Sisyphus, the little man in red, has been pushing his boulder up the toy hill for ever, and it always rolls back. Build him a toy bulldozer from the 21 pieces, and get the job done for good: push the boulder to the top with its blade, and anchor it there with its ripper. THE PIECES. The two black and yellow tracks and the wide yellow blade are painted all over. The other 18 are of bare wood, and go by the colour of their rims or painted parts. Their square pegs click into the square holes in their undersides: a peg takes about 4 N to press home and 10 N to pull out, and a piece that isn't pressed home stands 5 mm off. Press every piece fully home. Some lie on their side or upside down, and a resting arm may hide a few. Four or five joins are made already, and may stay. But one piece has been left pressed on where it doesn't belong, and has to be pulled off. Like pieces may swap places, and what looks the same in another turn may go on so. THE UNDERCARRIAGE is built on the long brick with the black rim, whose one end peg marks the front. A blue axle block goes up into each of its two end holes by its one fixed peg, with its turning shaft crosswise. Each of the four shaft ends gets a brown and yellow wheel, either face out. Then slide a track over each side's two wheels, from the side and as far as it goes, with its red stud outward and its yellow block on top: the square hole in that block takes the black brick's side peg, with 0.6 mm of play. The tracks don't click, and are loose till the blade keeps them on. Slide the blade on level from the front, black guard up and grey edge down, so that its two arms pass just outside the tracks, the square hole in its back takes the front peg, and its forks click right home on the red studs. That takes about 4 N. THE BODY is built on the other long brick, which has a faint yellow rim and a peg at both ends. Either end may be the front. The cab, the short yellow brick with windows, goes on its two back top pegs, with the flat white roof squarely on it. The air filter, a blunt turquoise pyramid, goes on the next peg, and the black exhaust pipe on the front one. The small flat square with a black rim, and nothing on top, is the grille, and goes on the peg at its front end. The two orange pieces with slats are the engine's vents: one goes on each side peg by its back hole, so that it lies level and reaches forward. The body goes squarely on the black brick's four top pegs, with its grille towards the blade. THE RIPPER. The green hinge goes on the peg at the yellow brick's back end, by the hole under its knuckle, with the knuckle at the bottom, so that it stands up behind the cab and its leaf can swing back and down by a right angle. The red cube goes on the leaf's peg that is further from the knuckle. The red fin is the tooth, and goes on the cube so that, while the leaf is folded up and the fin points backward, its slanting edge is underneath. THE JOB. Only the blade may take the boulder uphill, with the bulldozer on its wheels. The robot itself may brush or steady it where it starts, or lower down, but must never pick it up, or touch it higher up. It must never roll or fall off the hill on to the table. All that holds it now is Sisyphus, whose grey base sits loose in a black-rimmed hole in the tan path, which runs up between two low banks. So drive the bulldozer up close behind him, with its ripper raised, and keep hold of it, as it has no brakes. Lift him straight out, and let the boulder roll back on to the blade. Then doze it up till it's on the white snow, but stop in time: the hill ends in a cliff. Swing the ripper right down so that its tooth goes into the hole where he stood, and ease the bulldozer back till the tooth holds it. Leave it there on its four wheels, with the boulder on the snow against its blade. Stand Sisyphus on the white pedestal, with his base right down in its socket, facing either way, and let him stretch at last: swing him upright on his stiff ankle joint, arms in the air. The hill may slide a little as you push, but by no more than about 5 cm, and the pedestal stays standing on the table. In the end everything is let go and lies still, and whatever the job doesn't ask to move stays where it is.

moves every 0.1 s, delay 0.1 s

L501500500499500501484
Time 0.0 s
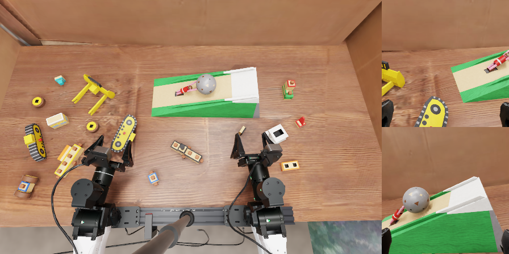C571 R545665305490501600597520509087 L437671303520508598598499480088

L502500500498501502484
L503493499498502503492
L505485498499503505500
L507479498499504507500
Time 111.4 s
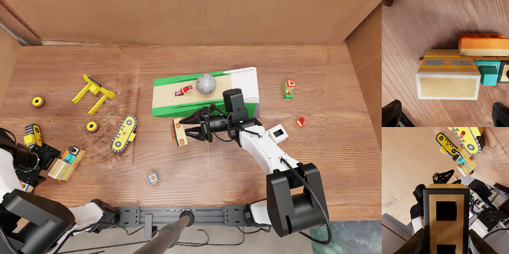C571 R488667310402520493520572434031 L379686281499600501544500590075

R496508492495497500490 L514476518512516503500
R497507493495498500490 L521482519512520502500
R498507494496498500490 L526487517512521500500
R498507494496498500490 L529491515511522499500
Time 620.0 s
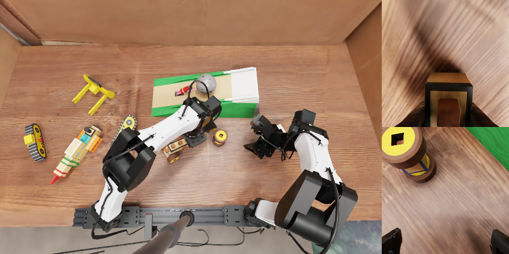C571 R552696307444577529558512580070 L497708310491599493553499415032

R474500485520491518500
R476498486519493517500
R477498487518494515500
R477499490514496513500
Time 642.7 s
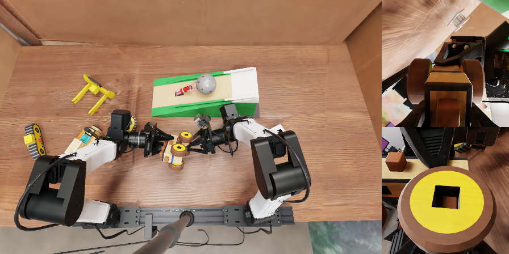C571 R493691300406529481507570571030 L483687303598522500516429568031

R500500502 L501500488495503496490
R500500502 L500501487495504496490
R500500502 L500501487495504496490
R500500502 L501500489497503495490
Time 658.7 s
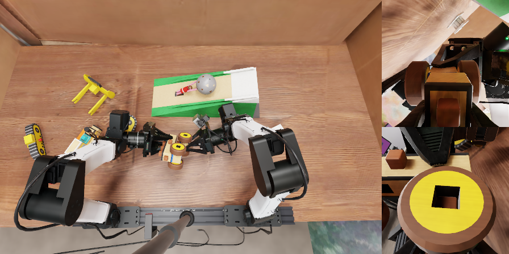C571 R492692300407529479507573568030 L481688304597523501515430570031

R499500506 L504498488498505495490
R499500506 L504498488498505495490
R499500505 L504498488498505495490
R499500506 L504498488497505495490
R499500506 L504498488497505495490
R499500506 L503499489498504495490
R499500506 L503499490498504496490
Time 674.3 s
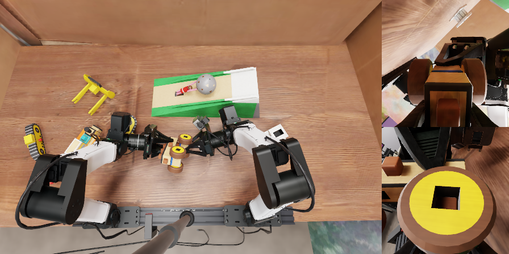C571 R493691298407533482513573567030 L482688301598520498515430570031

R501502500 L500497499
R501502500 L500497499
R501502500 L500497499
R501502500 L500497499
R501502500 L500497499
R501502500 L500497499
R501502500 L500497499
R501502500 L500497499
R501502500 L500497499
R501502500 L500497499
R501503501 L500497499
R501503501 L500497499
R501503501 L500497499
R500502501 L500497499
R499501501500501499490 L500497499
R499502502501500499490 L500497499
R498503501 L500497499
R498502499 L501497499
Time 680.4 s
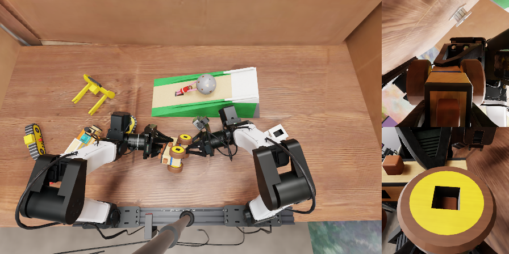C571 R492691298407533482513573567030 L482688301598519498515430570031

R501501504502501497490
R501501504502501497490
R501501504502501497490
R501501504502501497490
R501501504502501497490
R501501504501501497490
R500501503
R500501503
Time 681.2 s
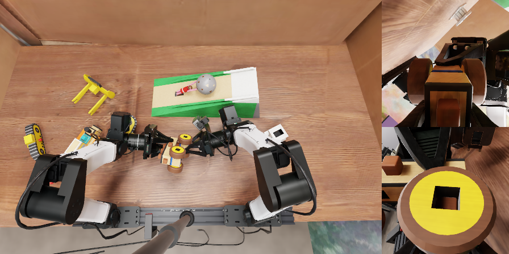C571 R493691298408534483514572568030 L482688301598519497515430570031

R500501503
R500500502
R502501504 L498501504
R502502504 L498501504
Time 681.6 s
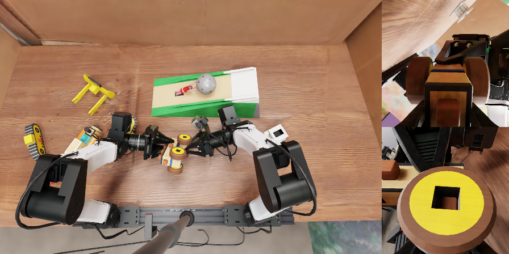C571 R492691298408534482514572568030 L483687300598518496516431570031

R502502504 L498501504
R502502504 L498501504
R502502504 L498501504
R502502504 L498501504
R499499504502501499490 L499500501500500500490
R496496504503501500490 L501498498500501499490
R494494503503500501490 L503498494499503498490
R493492501503499502490 L504498490498504498490
R491490500503501505490 L506497486498506497490
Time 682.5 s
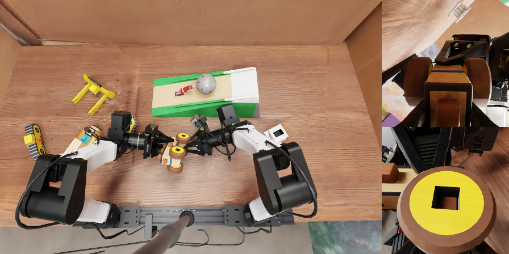C571 R491690299408535483514570570030 L483686301598517496515430569031

R489489499505502506490 L507496484498507496490
R492489496501500503490 L508497482496507496490
R493488495498497499490 L509497481493507496490
R493489498499494500490 L509498482493507497490
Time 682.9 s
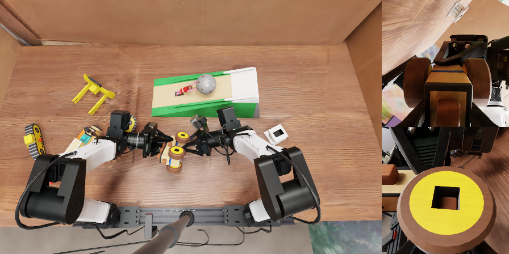C571 R490689299407535487516569571031 L482686301598517496515427567031

R492490502503491503490 L508499484495506498490
R492492504506493507490 L508499487498505498490
R491493505508495512490 L508500488499505498490
R492492503506497510490 L508499486498505498490
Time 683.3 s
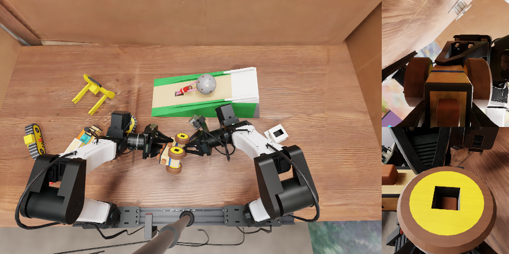C571 R490689299409537484516570570031 L482686301599516495515429569031

R493492497502498506490 L509500482495506498490
R496494494499499504490 L508501483494505498490
R498497494497499502490 L507502485494504499490
R499499493496499501490 L506503487494503499490
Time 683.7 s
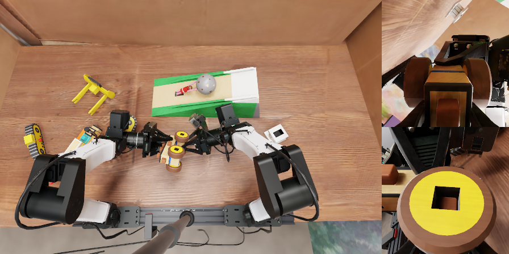C571 R490689300408536486515568572031 L482686302598517497515427567031

R501501493495500500490 L505504489494502500490
R501502493495500500490 L504505490495501500490
R502503493495501499490 L504505492495501501490
R504505492494501498490 L503506493495500501490
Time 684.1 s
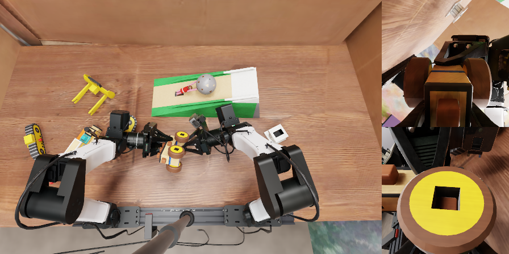C571 R490689300408536486516569571031 L482686302599517497514428568031

R504505492494501499490 L503505493496501501490
R503505493495500499490 L503506493496501502490
R503505493496500499490 L503505494497501502490
R502505494496500499490 L502505495
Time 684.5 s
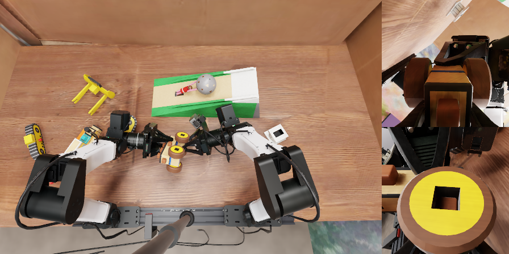C571 R490689299408536485516570569031 L482686301599516496515429569031

R502504496 L502504496
R502504496 L502504497
R502504496 L502504497
R502504496 L502504497
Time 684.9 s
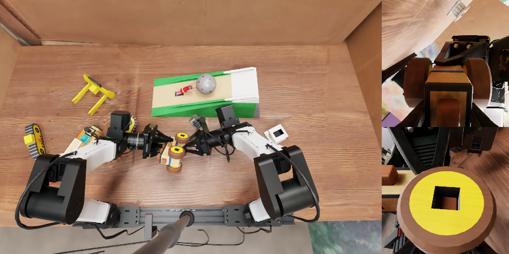C571 R490689299408536485517571569031 L482686301599516496515429569031

R502504496 L502504497
R502504496 L502504497
R502504496 L502504497
R502504496 L502504497
R502504497 L502504498
R502504497 L502504498
R502504497 L502504498
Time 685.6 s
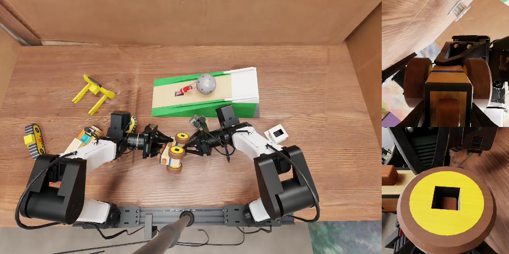C571 R490689299408537484517571568031 L482686300599517496515430570031

R502504497 L502504498
R502504497 L502504498
R502504497 L501504498
R502503497 L501504498
R501503498 L501503498
R501503499 L501503499
R501503499 L501503499
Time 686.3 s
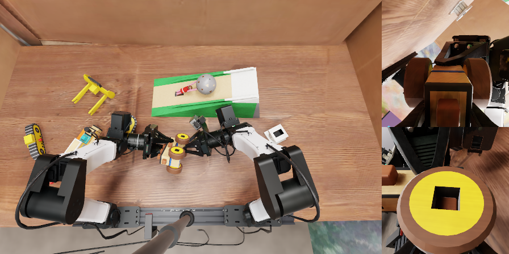C571 R490690298408536484517572568030 L482686300598517495515430570031

R501503499 L501503499
R501503499 L501503499
R501503499 L501503499
R501503499 L501503500
R501502500 L501503500
R501502500 L501503500
R500502500 L500503500
L500503500
L500503500
R498499501501500501490 L502501498500500500490
R496496502503499502490 L503500495500502499490
R494493501504498503490 L504499492498503499490
R492491501504498503490 L504497489498504498490
R489487503506497504490 L505495488498506496490
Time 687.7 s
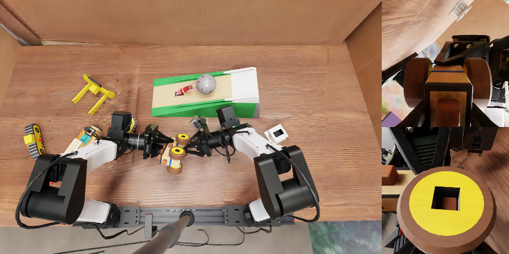C571 R490690298408536485516571568030 L483686300598517495516430569031

R487484504507497505490 L507493487498507495490
R485481505509499507490 L508491486499508494490
R484479504509500509490 L509491482497509493490
R485477503506498504490 L510489481496509493490
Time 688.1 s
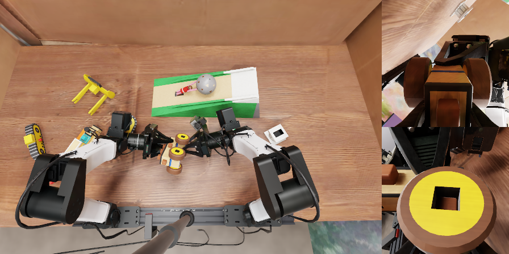C571 R490691298407534487515569571030 L482687300598519495517428568031

R486475504503495498490 L510489481494509492490
R486475507506491500490 L510489483495509492490
R485475513512488505490 L509488486498508493490
R484479514514491511490 L509490489501507494490
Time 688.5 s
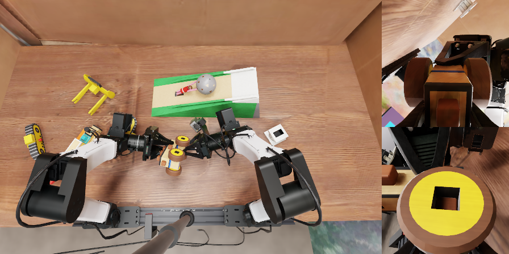C571 R490690296409537483517574566031 L482686298598517492517432572031

R483481513516494516490 L509492488502506494490
R485479510513497512490 L510490486500507493490
R487478501505497507490 L511491478494509493490
R490481498501498503490 L509492480492507494490
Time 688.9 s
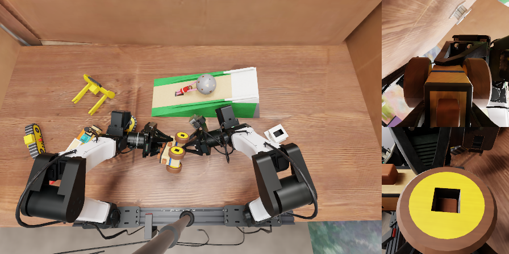C571 R489691300407535486514568572031 L482687301598519496517427566031

R493484497499499502490 L508493484494506494490
R495487498499499501490 L506494487494504495490
R496490498499499500490 L505496489495503496490
R497492498498500500490 L504497491496502497490
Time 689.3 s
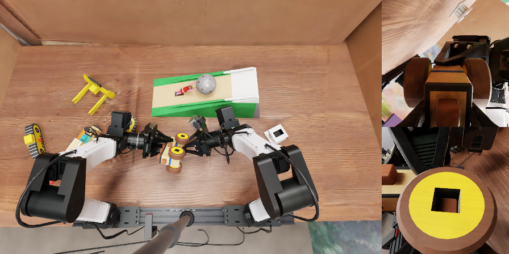C571 R490691299408536485516570570031 L482687301598519495517429568031

R497492499 L503497494497502497490
R499494499498500499490 L502497496497501498490
R501496498497500499490 L501498497498500499490
R501496499 L500498498
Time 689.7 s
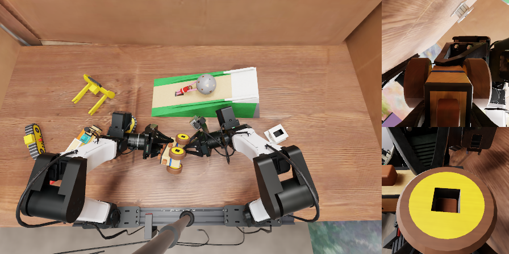C571 R490691298408537485517572568031 L482687300598518495517430570031

R499496501 L499497500
R499495502 L499497500
R499495502 L499497501
R499495502 L499497501
R499495502 L499497501
R499495502 L499497501
R498495503 L499497501
